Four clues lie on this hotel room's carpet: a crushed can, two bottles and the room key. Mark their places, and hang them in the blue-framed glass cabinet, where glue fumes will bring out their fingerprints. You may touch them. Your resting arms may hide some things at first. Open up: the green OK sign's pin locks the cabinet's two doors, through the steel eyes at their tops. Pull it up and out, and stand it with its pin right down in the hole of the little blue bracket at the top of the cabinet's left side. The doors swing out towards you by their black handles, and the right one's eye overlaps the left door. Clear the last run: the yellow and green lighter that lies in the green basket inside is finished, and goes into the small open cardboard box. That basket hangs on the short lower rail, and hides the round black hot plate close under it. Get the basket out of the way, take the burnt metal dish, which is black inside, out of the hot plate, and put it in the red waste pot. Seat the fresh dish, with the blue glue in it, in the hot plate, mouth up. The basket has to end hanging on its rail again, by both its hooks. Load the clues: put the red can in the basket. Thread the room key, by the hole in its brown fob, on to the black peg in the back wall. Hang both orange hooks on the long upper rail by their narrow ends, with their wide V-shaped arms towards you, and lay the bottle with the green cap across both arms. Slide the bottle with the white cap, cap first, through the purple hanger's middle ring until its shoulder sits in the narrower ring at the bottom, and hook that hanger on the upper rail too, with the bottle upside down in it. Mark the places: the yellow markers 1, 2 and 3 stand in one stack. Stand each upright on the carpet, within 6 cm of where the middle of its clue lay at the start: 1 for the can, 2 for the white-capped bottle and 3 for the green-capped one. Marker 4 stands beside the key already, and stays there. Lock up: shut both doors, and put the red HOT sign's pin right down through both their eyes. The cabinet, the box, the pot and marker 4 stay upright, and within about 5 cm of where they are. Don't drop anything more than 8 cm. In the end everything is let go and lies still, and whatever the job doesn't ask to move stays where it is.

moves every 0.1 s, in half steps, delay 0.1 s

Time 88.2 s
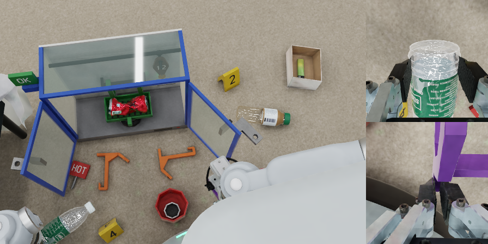C570 R525781282494600494589508545008e611669299 L406773265486599504452490587048e426678175

R389464456501518519493 L553438526506572524490
R399466484511500520493e467536483 L554438531508572525490
R407468498518484519493e465528491 L553436533510570525490
R420470520527466515493 L552434547512568526490
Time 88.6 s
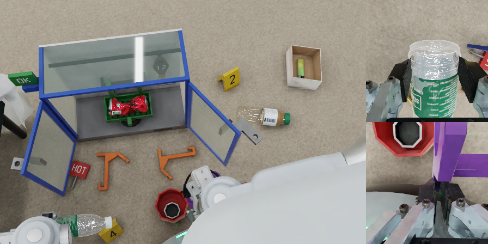C570 R504774279481598501588517544008e604674298 L415760272473594520503480598048e416667172

R424470536535452515493 L551432557514566526490
R428470547540446515493 L546428576518562527490
R431472548540444513493 L545426588521560528490
R435474551542444513493 L541422602526556528490
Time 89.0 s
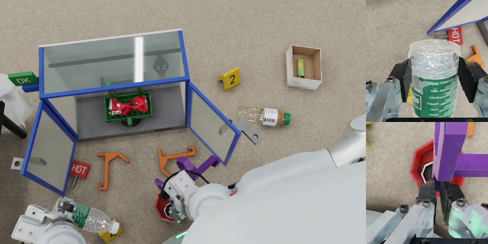C570 R489768289467593518564508576008e597672303 L423745286469584545549474583048e408660174

R441476553544446512493 L540422606526554528490
R455482552545448508493 L541414604524550527490e485502527
R464484550545450508493 L543410596522546525490e487504527
R481490555550452505493 L544400590521540524490
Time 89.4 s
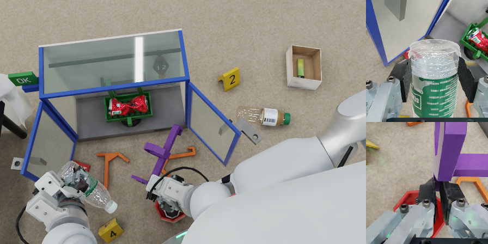C570 R478763301450581531531483593008e592665310 L432729307476569568580475554048e404658180

R494494554553454504493 L544394584517538523490
R511500551554458500493 L553394580516536519490
R523504554558462499493 L558396577516534519490
R535508555560464499493 L574414573515532512490
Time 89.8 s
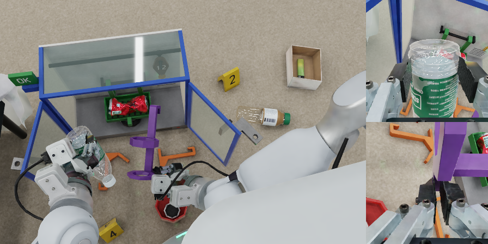C570 R478761312436564544505447584008e590659315 L442709322485559580594484529048e402661188

R544512553560464499493 L588426573517530507490e520554551
R545514549554470500493e509502496 L601448570516530502490e531564556
R540512546548474500493e510508492 L612464569515528498490
R531512533533484498493 L603478562511524497490
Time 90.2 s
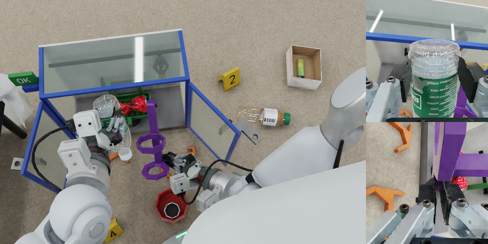C570 R485761322425544549489418556008e590658316 L463698336503549587598483506048e406670198

R525510523523488498493 L595482556509522496490
R509504506512494501493 L568488541507516498490
R504504501 L546492529504512499490e500506539
R498502493 L521496516504506499490e492496523
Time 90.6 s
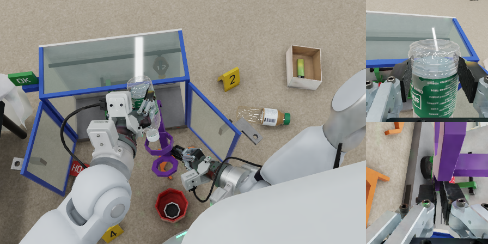C570 R488762326423539550486413547008e590658316 L478695344515545588598481493048e410677208

R497500495 L504496507
R497500495 L498502501
R497500495
hold
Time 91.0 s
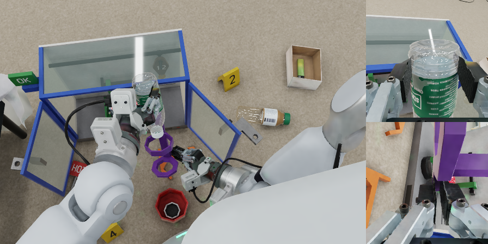C570 R488762325423539550487413547008e590659315 L479695344516543589598481492048e409676209

hold
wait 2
L501520490
L504540478
L506566462
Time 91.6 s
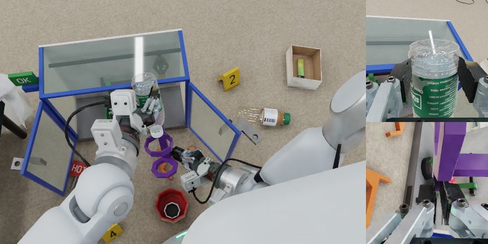C570 R488762325423539550487413547008e590659315 L479698343515542589598481492048e409676207

L507574458
L508570463
L506560469
L505548474
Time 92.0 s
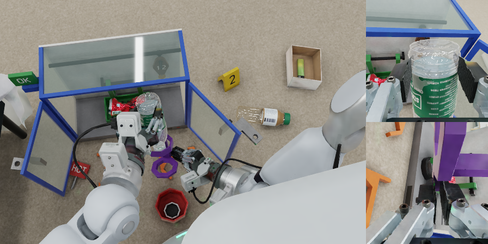C570 R488762325423539550487413547008e590659315 L480710337516543589598481492048e409675201

L505544474
L506540479
L505538481
L501524488
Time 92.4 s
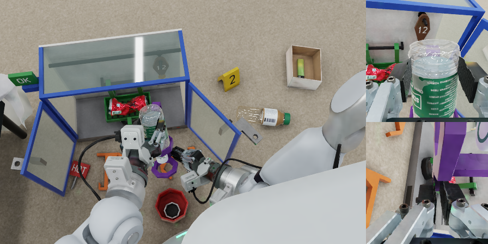C570 R488762325423539550487413547008e590659315 L481717333516543589598481492048e410675199

L500512494
hold
hold
L499506498
L500510494
